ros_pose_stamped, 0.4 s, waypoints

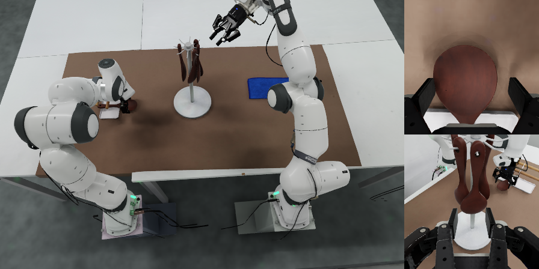R 591 -74 366, -53 71 -46, 80 60 2, 42. L 495 398 17, 0 2 -100, -100 -3 0, 88. Camera -240 -7 1156, 43 1 -90, -3 -100 -2
right_pose: {position: {x: 0.5914, y: -0.0740, z: 0.3664}, orientation: {x: -0.375, y: -0.767, z: -0.240, w: 0.462}}
right_gripper: {position: 0.0420}
left_pose: {position: {x: 0.4949, y: 0.3980, z: 0.0170}, orientation: {x: -0.717, y: 0.697, z: 0.005, w: 0.008}}
left_gripper: {position: 0.0878}

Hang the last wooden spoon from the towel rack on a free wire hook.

right_pose: {position: {x: 0.5910, y: -0.0739, z: 0.3668}, orientation: {x: -0.373, y: -0.767, z: -0.239, w: 0.464}}
right_gripper: {position: 0.0424}
left_pose: {position: {x: 0.5018, y: 0.3963, z: 0.0048}, orientation: {x: -0.716, y: 0.698, z: 0.001, w: 0.004}}
